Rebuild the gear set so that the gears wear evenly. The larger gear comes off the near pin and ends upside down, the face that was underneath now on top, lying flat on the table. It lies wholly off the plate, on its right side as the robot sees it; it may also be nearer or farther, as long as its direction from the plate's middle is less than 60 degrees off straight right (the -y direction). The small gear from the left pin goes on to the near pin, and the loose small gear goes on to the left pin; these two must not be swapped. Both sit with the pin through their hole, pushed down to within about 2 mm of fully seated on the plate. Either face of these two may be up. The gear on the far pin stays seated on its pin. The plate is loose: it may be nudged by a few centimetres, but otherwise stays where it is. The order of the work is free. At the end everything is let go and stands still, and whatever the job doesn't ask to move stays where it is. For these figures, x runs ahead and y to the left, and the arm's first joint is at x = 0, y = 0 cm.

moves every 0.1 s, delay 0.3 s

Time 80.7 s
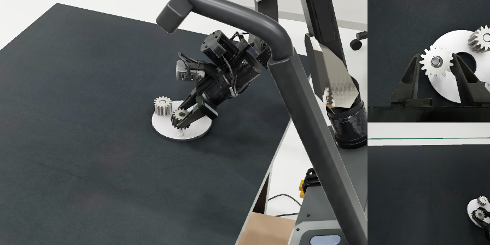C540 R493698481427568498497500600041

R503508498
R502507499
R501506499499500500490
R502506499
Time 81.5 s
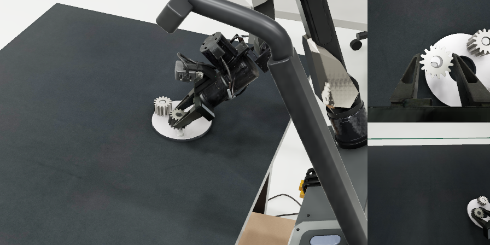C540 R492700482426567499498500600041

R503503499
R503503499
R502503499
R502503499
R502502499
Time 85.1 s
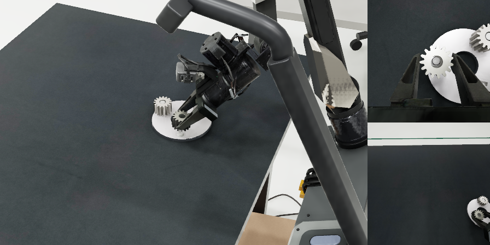C540 R494700481428569498497500600041

hold
R500501501
R501502501
R501503501
R501504499
R500504499
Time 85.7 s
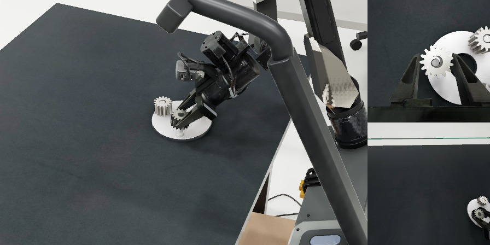C540 R493699481426568498498500600041

R501504499
R501505499
R501505499
R501505499
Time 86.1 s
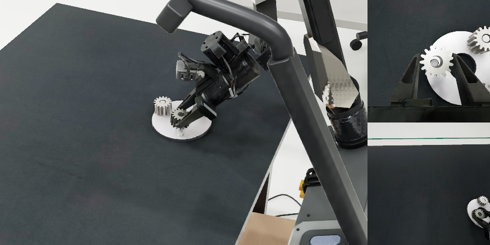C540 R493699481426568498498500600041

R500504499
R500503499
R501503499
R502504499
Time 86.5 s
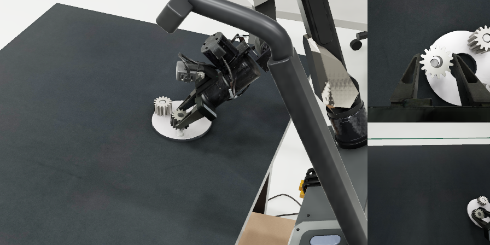C540 R493700481427568498498500600041

R500502499
hold
R501502499
R501502499
R501502499
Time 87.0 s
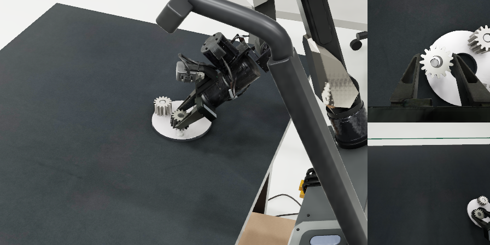C540 R493700481426568498498500600041

hold
R501502500
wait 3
R498499499
R495496498
R495497499500500497490
R495498500500500496490
R495498500500500496490
R495499500500501496490
R496499500500501495490
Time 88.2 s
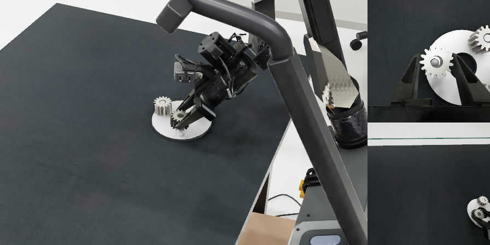C540 R493700481431572498497499600041

R496499500500501495490
R497500500499500496490
R499501500499500496490
R501502499499500496490
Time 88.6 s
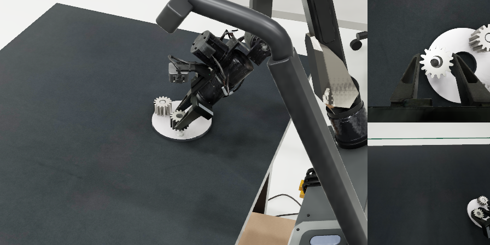C540 R493701481436577499497499600041

R504503499500500496490
R504503499
R504504500
R504503500
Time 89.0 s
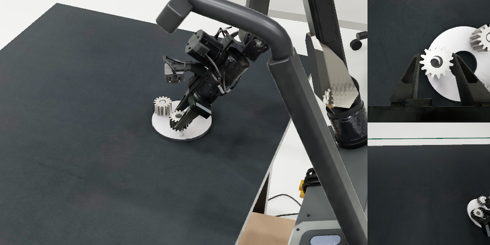C540 R493701481439579499497500600041

R504503500
R504503500
R503503500
R504503500
R504503500
R503503499
R503503499
R503503499
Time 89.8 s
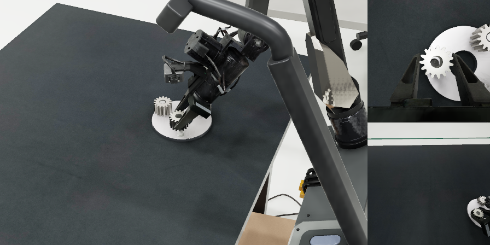C540 R493701481439579499498500600041

R503503500
R503502500
R503502500
R503502500
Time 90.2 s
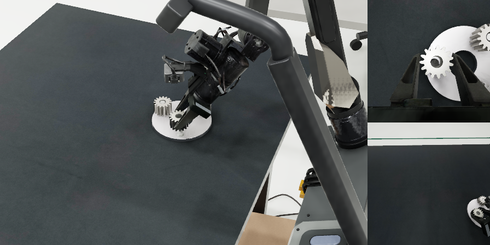C540 R493701481439579499498500600041

R502502500
R502502500
R502502500
R502502499
R502502499
R502502500
R502502500
R502502500
R502502500
R502501500
R502502499
R503502499
R504502500
R504502500
R504503500
R504503500
R504503500
R504503500
R504503500
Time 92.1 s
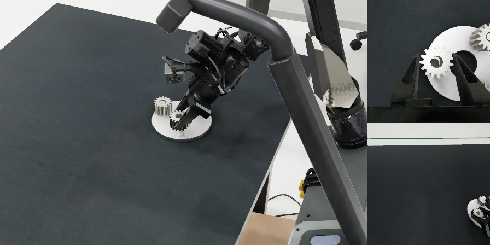C540 R493701481438579499498500600041

R504503499
R504503499
R504503500
R504503500
R504503500
R504503499
R504503499
R504503500
R504503500
R504503500
R504503499
R505502499
R505502500
R505502500
R505502500
R505502500
R505502500
R505502500
R505502500
R505502500
R505502500
R505502500
R505502500
R505502500
R505502500
R505502500
R505502500
R505501500
R505501500
R505501500
R505500500
R505500500
R501498500
R501498500
hold
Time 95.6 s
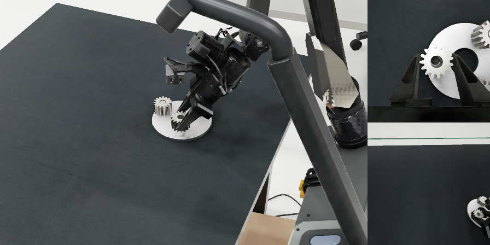C540 R494701481440580499497500600041

hold
R499498501
R499498501
R498498501
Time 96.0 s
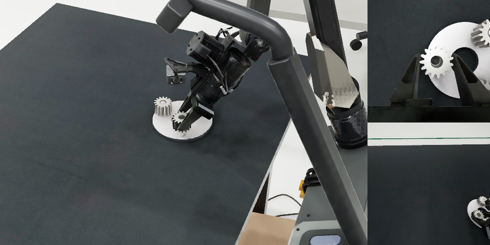C540 R495701481440580498497500600041

R497498501
R497498501
R498498500
R498498500
R498498500
R499501500
R501504500500500502490
R500507500500500503490
R500509500500500503490
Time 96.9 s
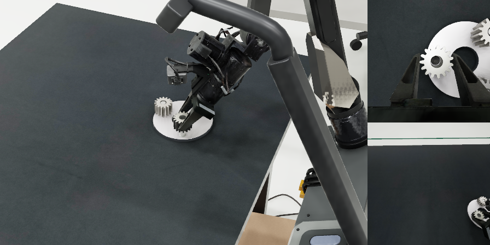C540 R495702481440580498497500600041

R500510500
R499510500500499502490
R498509500500499503490
R497509500
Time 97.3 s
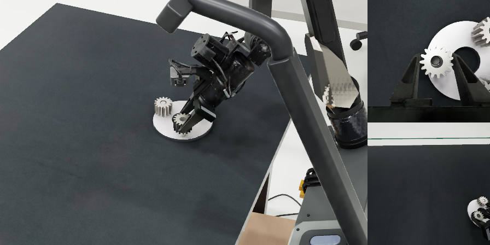C540 R495703481437578498498500600041

R497506499500500502490
R496504499
R496502500
R496500500
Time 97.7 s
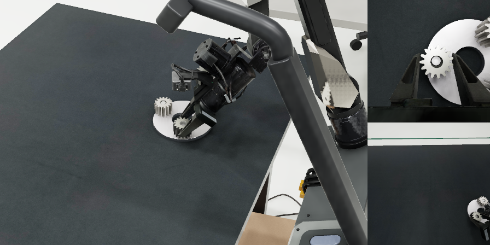C540 R495706481435576498497500600041

R496499500
R496499500
R496499500
R496499500
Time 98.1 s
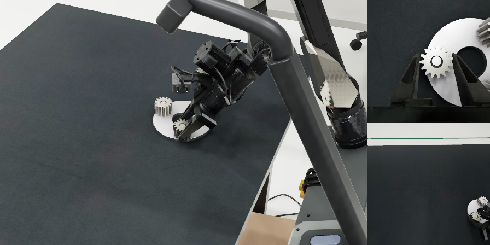C540 R495707481435576498496500600041

R496499500
R496499500
R496499500
R497500500
R497499500
R498500500
R497499500
R497499500
R497499500
R498499500
hold
R498500500
hold
R499500500500501501523
R499500500500501501523
R499500500500500500519
R498497500
R499496501
R498496500
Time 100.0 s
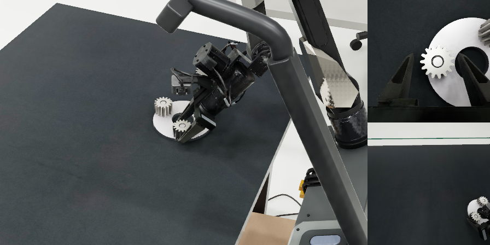C540 R495708481435576498496500600062

R498497500
R494487500499501503500
R491476500499501506500
R489457499498501509506
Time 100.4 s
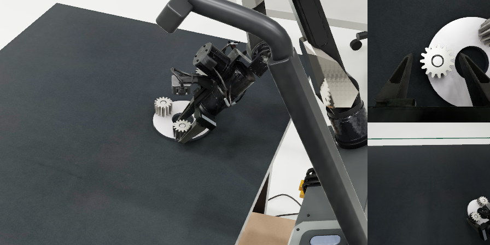C540 R495708481435576498496500600062

R492446499498500509506
R500447499498500506517
R509454500499500503514
R518472502501500497520
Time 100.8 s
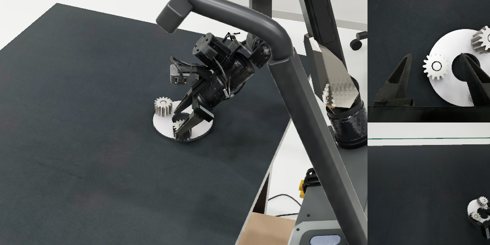C540 R492697480431572497496501600067

R521486504502500494514
R513494503501500496508
R504496501
R500498500
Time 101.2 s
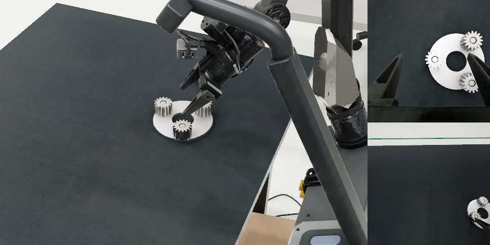C540 R499686481434575498497500600092

hold
hold
hold
hold
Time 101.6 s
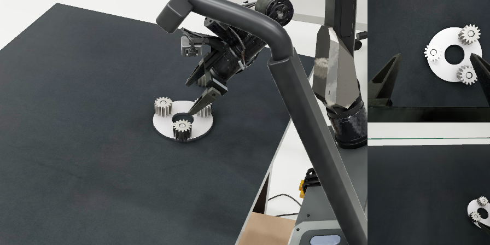C540 R500685481435576497497500600093

hold
hold
hold
hold
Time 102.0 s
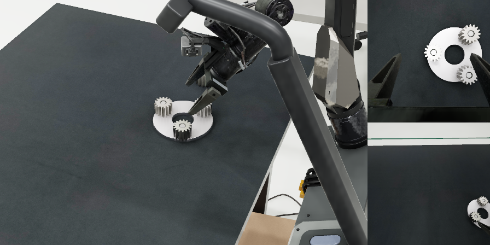C540 R500685481435576498497500600093

hold
hold
hold
hold
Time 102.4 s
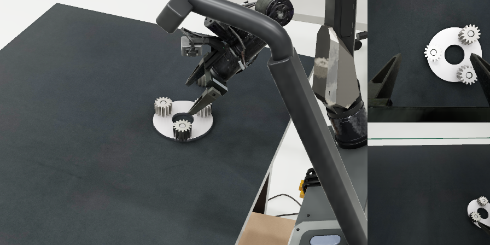C540 R500685481435576498497500600093

done
